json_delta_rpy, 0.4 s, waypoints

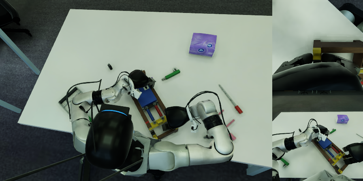R 172 -150 44, 0 3 -100, -62 79 2, 15, tips -28 75 127, -27 98 122, -56 44 53. L 294 1 63, -21 -16 -97, 63 -78 -1, 76, tips 31 39 122, 35 129 124, 53 40 49. Camera -98 -164 902, 42 21 -88, 20 -97 -14

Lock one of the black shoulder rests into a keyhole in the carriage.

{"right": {"position": {"x": 0.3, "y": -13.7, "z": -2.0}, "rotation": {"roll": -1.4, "pitch": 0.0, "yaw": 1.1}, "grip": 0.00, "thumb": {"thumb_x": 0.1, "thumb_y": 0.6, "thumb_z": -0.3}, "index": {"index_x": -0.1, "index_y": 0.4, "index_z": 0.1}, "middle": {"middle_x": 0.0, "middle_y": 0.0, "middle_z": -0.1}}, "left": {"position": {"x": -4.4, "y": -9.0, "z": 0.0}, "rotation": {"roll": 0.0, "pitch": -0.5, "yaw": 0.2}, "grip": 0.33, "thumb": {"thumb_x": -0.1, "thumb_y": 0.5, "thumb_z": 0.1}, "index": {"index_x": 0.1, "index_y": 0.3, "index_z": 0.0}}}
